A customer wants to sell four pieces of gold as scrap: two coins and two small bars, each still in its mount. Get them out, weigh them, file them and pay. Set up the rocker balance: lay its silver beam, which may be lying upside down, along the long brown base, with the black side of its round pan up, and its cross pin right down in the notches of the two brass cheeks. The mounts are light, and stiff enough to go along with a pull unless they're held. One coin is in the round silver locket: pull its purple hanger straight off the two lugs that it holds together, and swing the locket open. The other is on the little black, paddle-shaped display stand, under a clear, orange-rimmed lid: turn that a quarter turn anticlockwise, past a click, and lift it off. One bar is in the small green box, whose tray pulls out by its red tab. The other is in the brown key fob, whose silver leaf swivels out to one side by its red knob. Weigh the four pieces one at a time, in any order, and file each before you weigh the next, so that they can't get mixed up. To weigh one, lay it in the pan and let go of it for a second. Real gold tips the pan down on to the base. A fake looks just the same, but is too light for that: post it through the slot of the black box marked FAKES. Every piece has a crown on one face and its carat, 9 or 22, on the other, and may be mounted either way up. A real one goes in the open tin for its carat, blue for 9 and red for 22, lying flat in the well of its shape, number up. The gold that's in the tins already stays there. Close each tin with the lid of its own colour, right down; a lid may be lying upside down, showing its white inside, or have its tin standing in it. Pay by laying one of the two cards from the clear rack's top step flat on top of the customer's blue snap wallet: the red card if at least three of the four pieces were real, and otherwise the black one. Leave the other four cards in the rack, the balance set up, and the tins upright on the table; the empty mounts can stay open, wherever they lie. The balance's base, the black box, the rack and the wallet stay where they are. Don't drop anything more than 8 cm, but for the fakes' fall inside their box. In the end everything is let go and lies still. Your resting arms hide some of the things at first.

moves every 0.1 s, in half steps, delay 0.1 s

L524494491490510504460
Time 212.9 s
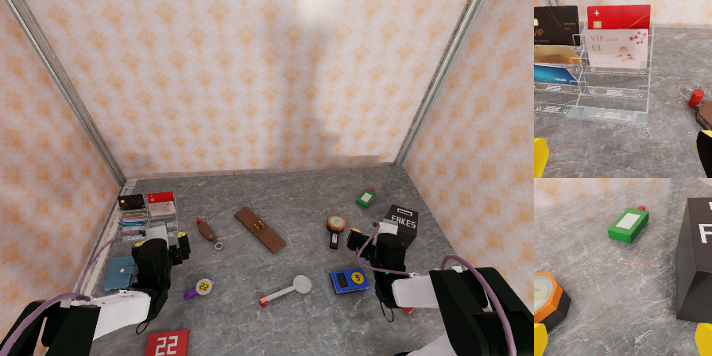C547 R582685360516542589597510478094 L420677353472538588596505528093

L547490482480518509460
L569482473471528513460
L579470476469532515471
L579472476465534516481
L578486470461534518495
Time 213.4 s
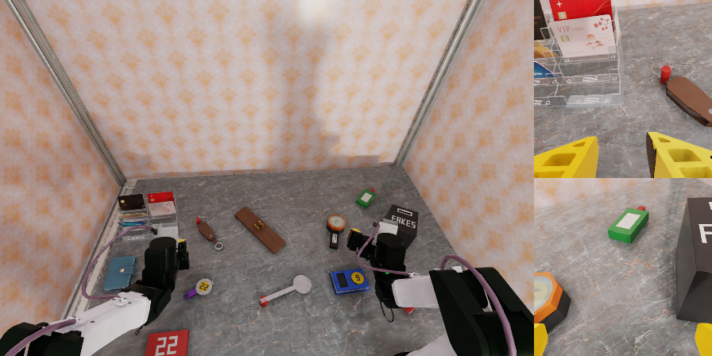C547 R582685360516542589597510478094 L432675349483550585598514512026

L578498462457534520500
L576500458457534522500
L574498457459534520500
L572498457459534520500
L572504457459534520500
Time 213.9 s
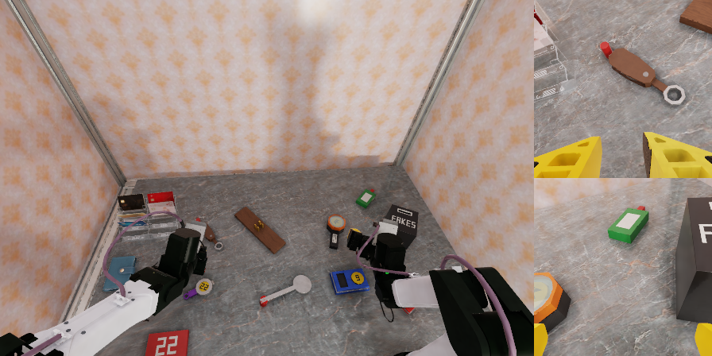C547 R582685360516542589597510478094 L449674343495568573596524485026

L572510457457536520500
L572518453455536522500
L570518453455534522500
L572516453457534522500
L570516451457534522500
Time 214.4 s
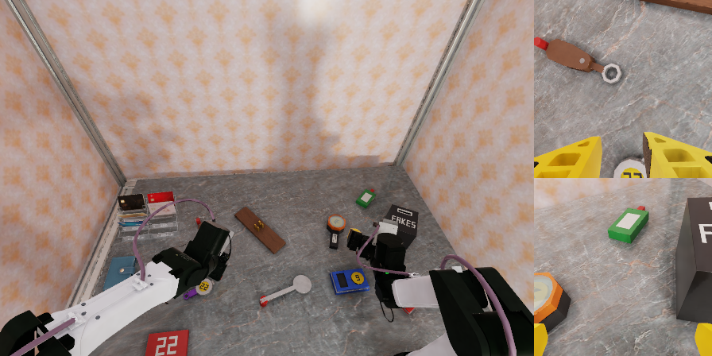C547 R582685360516542589597510478094 L465676337501583556587527458026

L566518451457536522500
L567518449455536522500
L565520449455536522500
L567520447455536522500
L563524443455536522500
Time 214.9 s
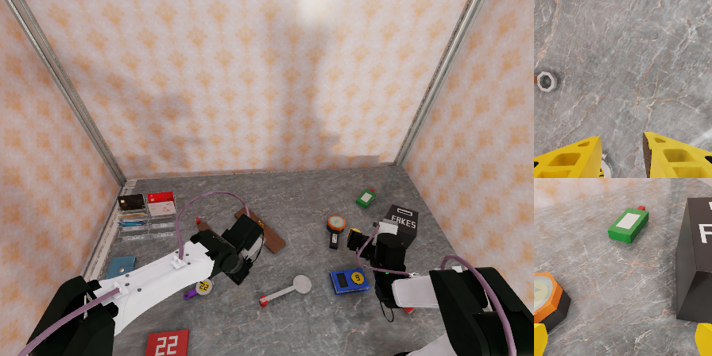C547 R582685360516542589597510478094 L481679332502594535573522435026

L561526443455536522500
L559528443455536522500
L553528444457534522500
L534522450463528520500
L522518451467524518500
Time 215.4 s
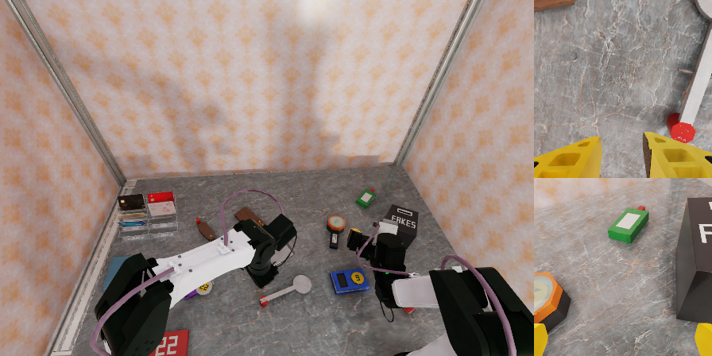C547 R582685360516542589597510478094 L497685326499599515556513418026

L514514457469520517500
L514512461473518517500
L512512463475516515500
L504510464479514515500
L500508468479512513500
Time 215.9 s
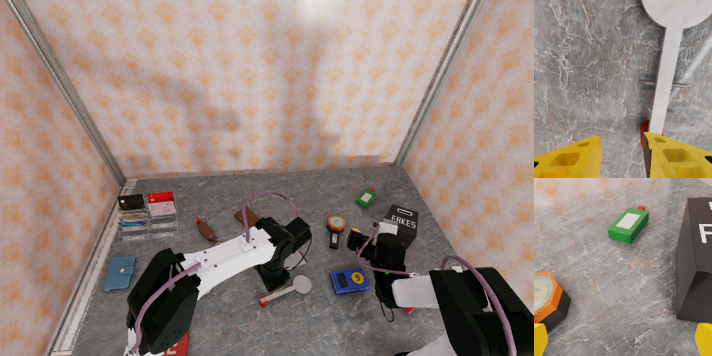C547 R582685360516542589597510478094 L502687323495600505548507412026

L499506470481512513500
L501508470481512513500
L502508468481512513500
L502510468481512513500
L495506472483510511500
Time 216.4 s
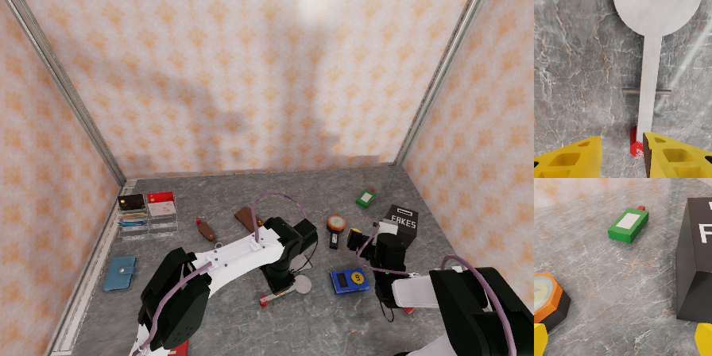C547 R582685360516542589597510478094 L505689322493600501544503410026

L491504474485506511500
L487502475487506511500
L487500477488504509500
L489502477488504509500
L489502477490504510500
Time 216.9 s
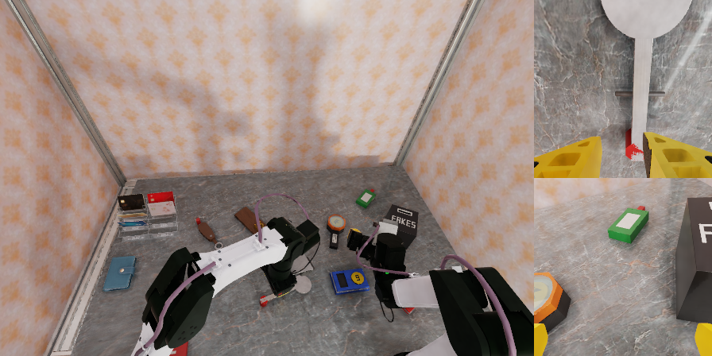C547 R582685360516542589597510478094 L505689321492600499542502409026

L489502481490504510500
L489500483492504508500
L490498490496502504500
L494498496
L496498498
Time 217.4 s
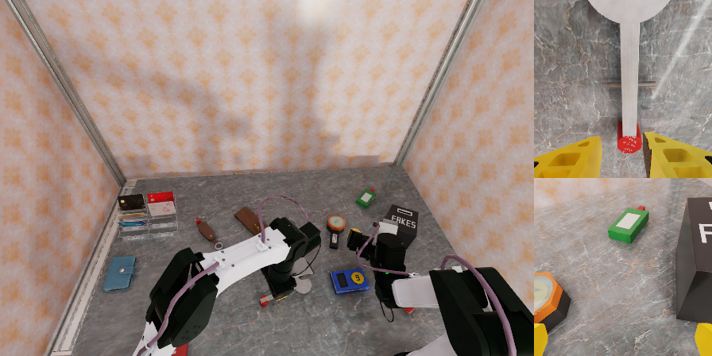C547 R582685360516542589597510478094 L504690319489599495540500409026

hold
hold
L496512494
L496522490502502500500
L498522492
L508518500506502494500
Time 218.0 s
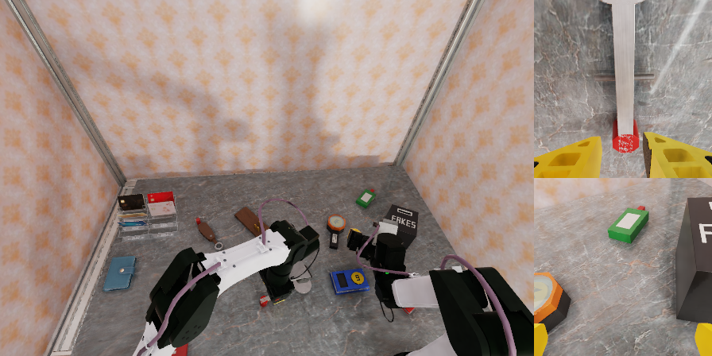C547 R582685360516542589597510478094 L502693316485599492540498408026

L514516509508500492500
L512516509508500492500
L512514509508500492500
L510516508508500492500
L510514510508500492500
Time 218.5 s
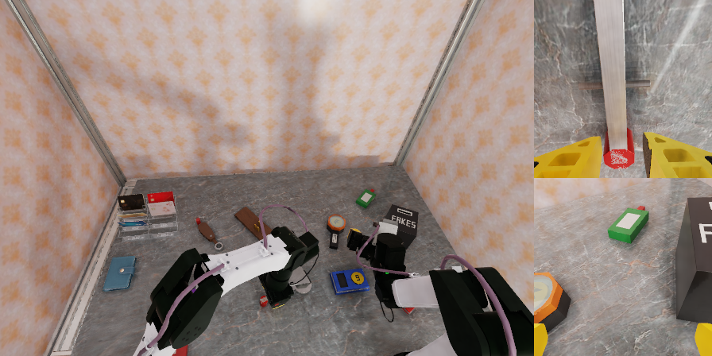C547 R582685360516542589597510478094 L502696315485599492539499408026

L509512512508498492500
L511512513508498492500
L509508512508500492500
L509506512508500494500
L509502512508498494500
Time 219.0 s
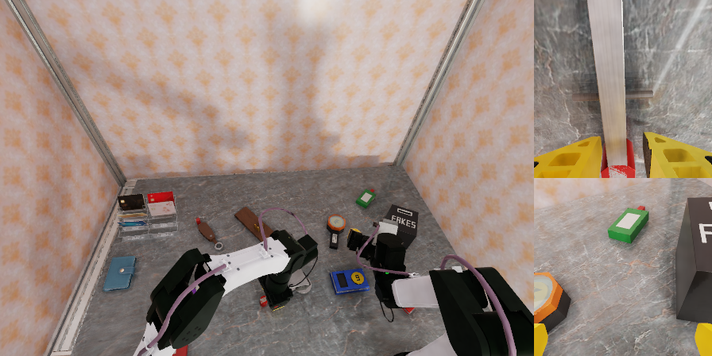C547 R582685360516542589597510478094 L502698315486599493539499408026

L509500512506498494500
L509500512506500494500
L509500512506500494500
L508500510506498494500
L504498508
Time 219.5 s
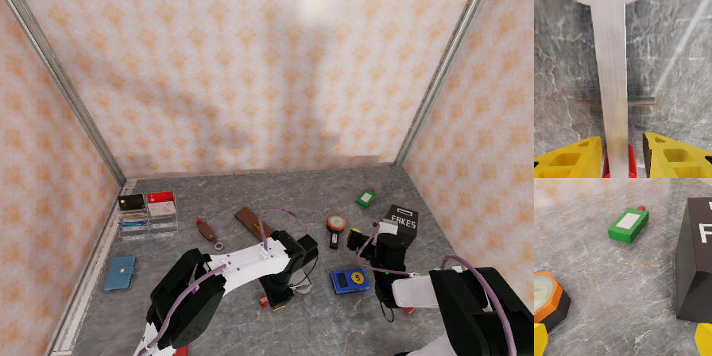C547 R582685360516542589597510478094 L503699316488599494539499408026

L500496504
L500492504
L500492504
L500490502
L500490502
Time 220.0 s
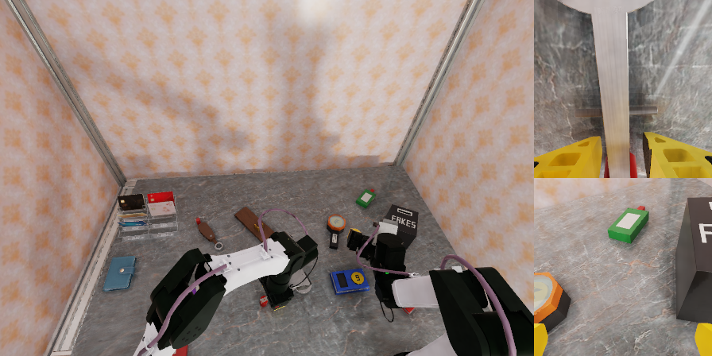C547 R582685360516542589597510478094 L503700316488599495539500408026

L500492502
L500496502
hold
hold
hold
L498502500500500502483
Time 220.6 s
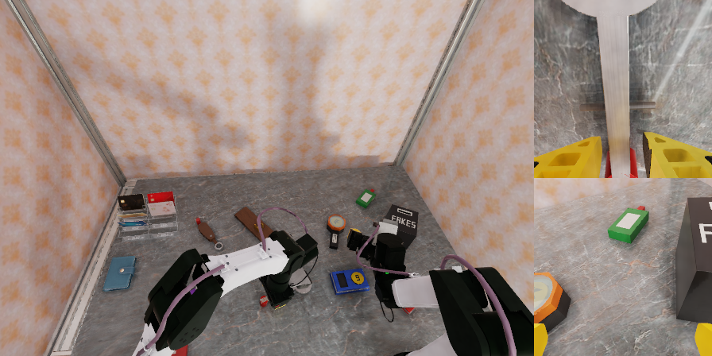C547 R582685360516542589597510478094 L503698316490599495540500408026

L498502500500500502483
L498502500500500502492
hold
hold
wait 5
R478488493490494510460 L498494500
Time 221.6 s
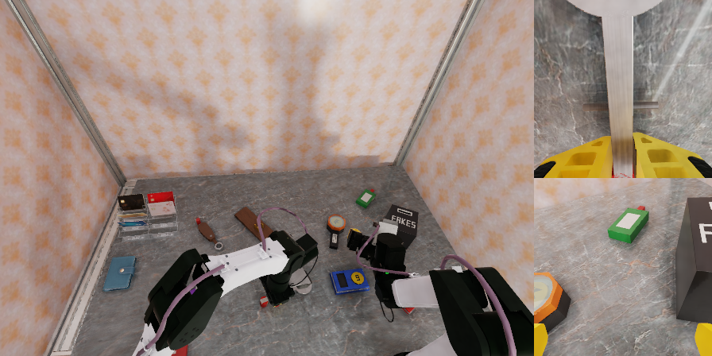C547 R582685360516542589597510478094 L503698316490599495540500408012

R457476488479488519460 L498488500
R435458485471484529460 L498480500
R421446486468480537475 L498470500
R417464474458480538484 L500462500
R418484460448480540500 L502456502
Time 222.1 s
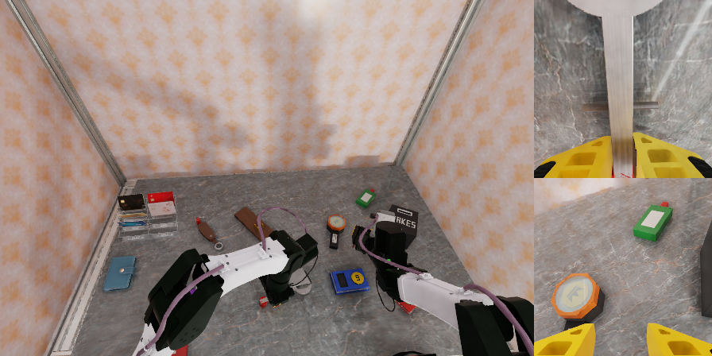C547 R573675360502553585596521484030 L503697316489599495540500408012

R416488454446478539500 L490444498506502496500
R416480454448478540500 L478432491512504493500
R414470452450480540500 L457426482525510485500
R412464454452480540500 L445428477535514478500
R412464454450478540500 L451438486543518470500
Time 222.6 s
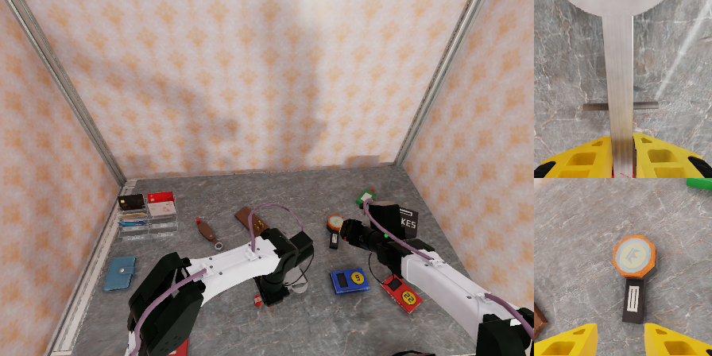C547 R558669355478571567592538489029 L495688312491600501539504408012

R414470452448478540500 L470446501550520466500
R414476450446478539500 L487452515554522463500
R412474446446478539500 L495454524556522463500
R412470448446478539500 L503450530558522463500
R412464448448478542500 L508446536558522463500
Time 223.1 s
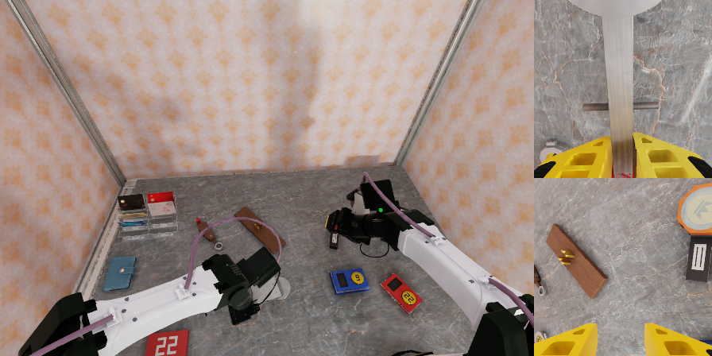C547 R543662351454578543583555488029 L483681307508596525532522408012

R414462448448478542500 L512442543558522461500
R414460446446478541500 L514440547560520461500
R412456448446476539500 L515436553560520461500
R412454448446476539500 L517430559562518461500
R414452446446476541500 L519424563562518459500
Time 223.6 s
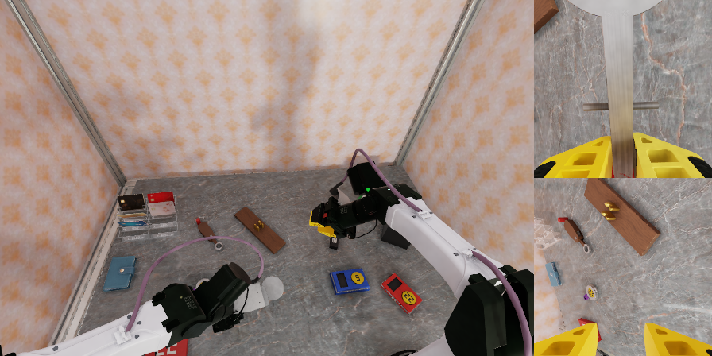C547 R528654347433573517571569483029 L479676309528584547526540412012

R417452444446478541500 L523420563564520457500
R419448444446478541500 L527414563564520457500
R416446446446478541500 L533408564564522455500
R418442448446478541500 L541400564564526453500
R422442450444478539500 L543394564566526451500
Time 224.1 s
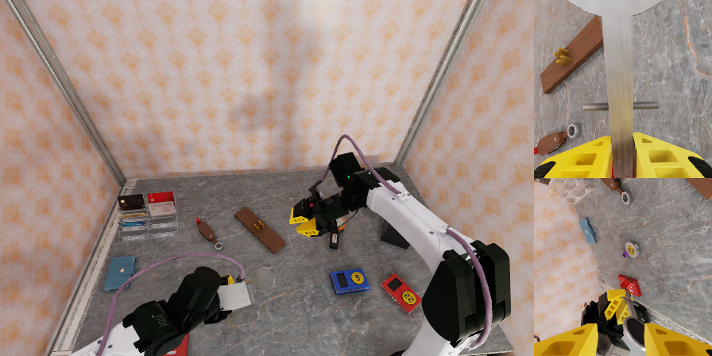C547 R513646342418557492557578475029 L476672317543564564528558423012

R434446453448480536500 L549388566571528449500
R444452457452482532500 L553380567573530449500
R464464464463488522500 L556376575575530450500
R479472473471492515500 L557376573572530451500
R489480479478496509500 L550380552564526459500
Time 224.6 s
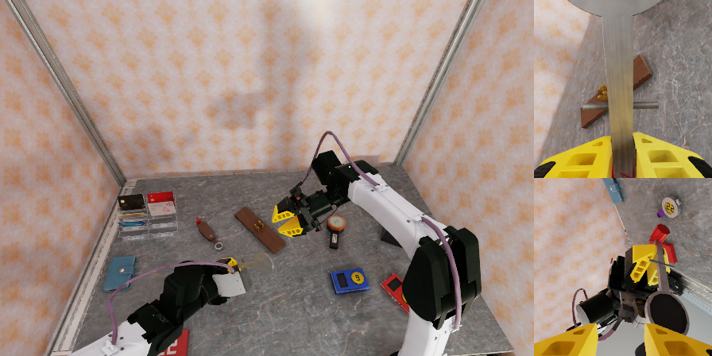C547 R504640338412541475548581466029 L480668330559538571534569436012

R493484482482496505500 L546378540562522463500
R493488484482498505500 L540380534560520465500
R495488484484498503500 L534394536554518469500
R495492486486498503500 L528400533549516472500
R496496490490498502500 L525394525547514474500
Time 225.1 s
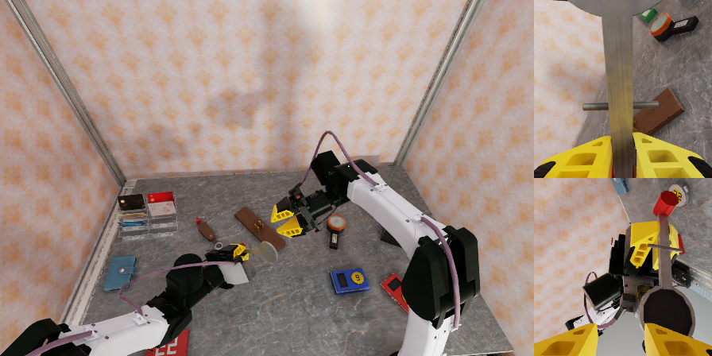C547 R503639337412538472546580462029 L485664336567522571537573443012

R498498496494498502500 L527390523547512474500
L525392523545512476500
L523398523543510478500
L521404523541510478500
L521406523541510478500
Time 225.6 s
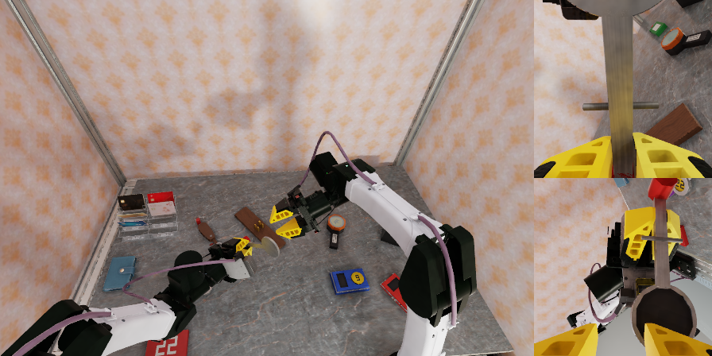C547 R503638336412536470546579459029 L487660339570513571539575448012

L517410521539508480500
L513412515537508482500
L512412509535508484500
L510416506533506484500
L510422506531506485500
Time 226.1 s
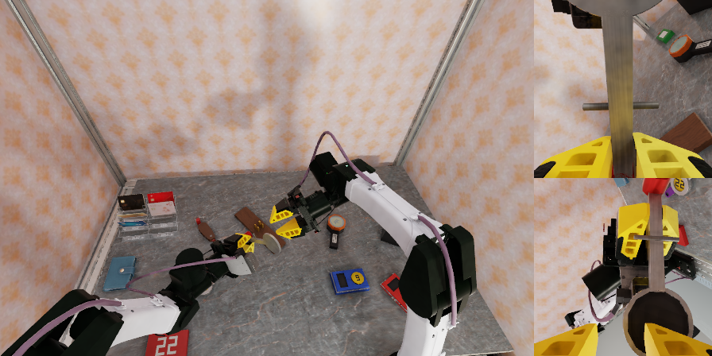C547 R503638336412536470546579459029 L489659341571509570541576450012

L510422506531506485500
L508428504529506487500
L504442502525504489500
L502460498518502491500
L500472498512500493500
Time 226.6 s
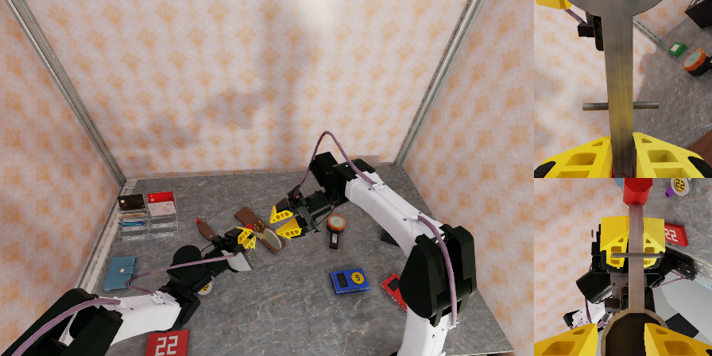C547 R503638336412536470546579459029 L490652342573499568543579456012

L500480500508500494500
L498486500506500496500
L500494500
hold
L500506500
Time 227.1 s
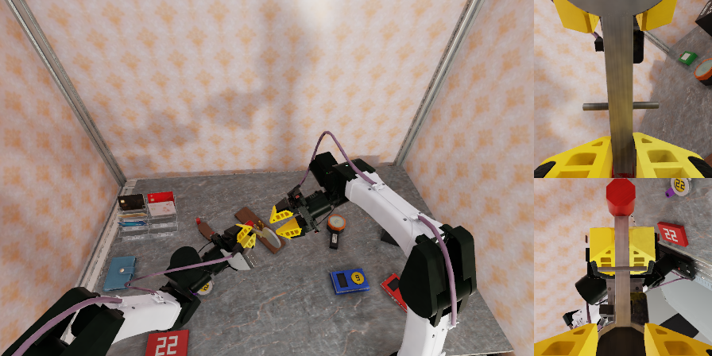C547 R503638336412536470546579460029 L490649342573493568545580460012

L498506500
L498506500
L498504500
L498504500
L498504500
L498504500
L498504500
R492504496 L498504500
R482508491502498500500 L500504500
R482508489 L500504500
R481512485 L500504500
R485516485 L500504500
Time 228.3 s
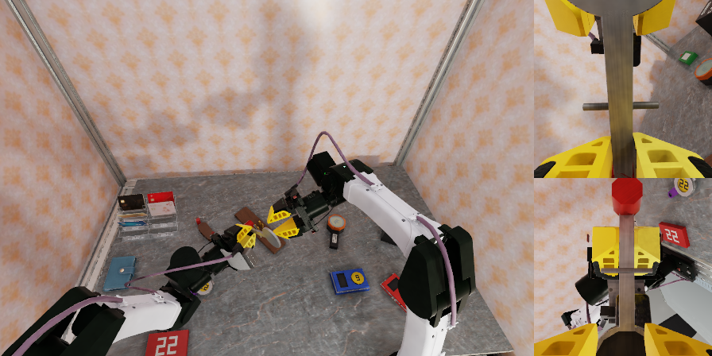C547 R501638335412536470546580462029 L490649342573493568545580460012

R487514487498500498500 L500504500
R487508487 L500504500
R485506487 L500504500
R489506487
R491506486
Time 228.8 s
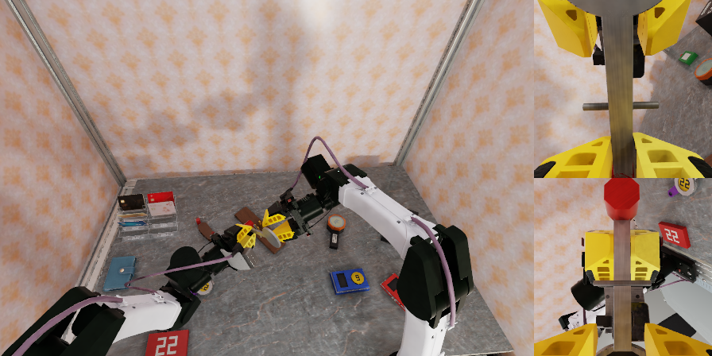C547 R498641335412536468546579461029 L490649342573493568545580460012

R491502488 L500504500
R495500488
R497496488
R501496488
R503496488
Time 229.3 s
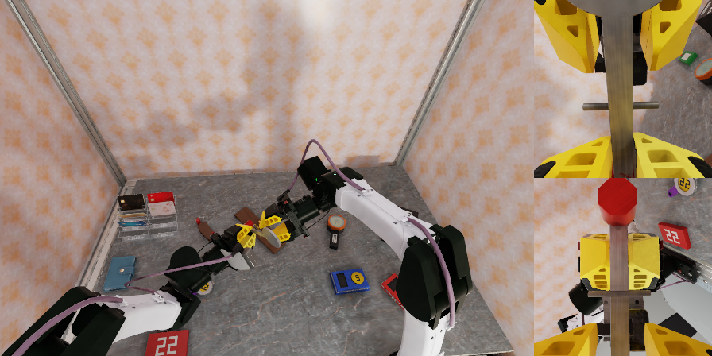C547 R497642335412536469546579460029 L490649342573493568545580460012

R503496486
R503494486
R501494488
R500492494
hold
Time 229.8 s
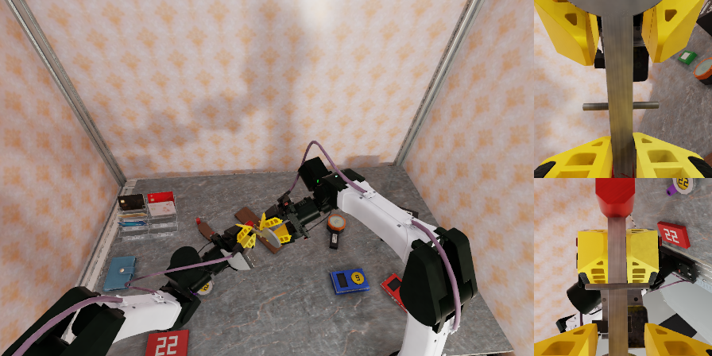C547 R497641333412536469547579461029 L490649342573494568545580459012

hold
hold
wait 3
R500502500500500500479
R500502500500500500479
R500502500500500500490
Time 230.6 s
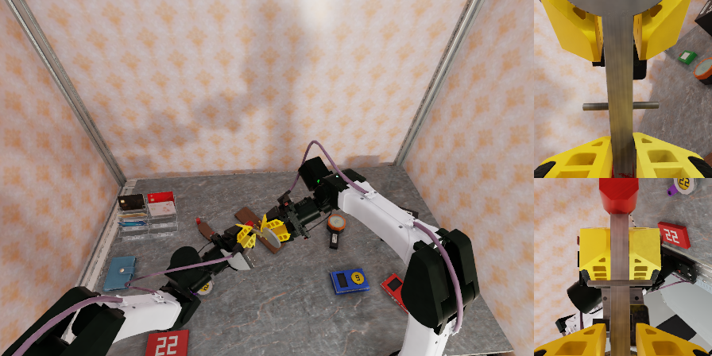C547 R497641333412537469547579461012 L490649342573494568544580459012

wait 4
R500500500500500500505
hold
hold
L500500500498500500514
L500500500498500502514
L488502489498500502509
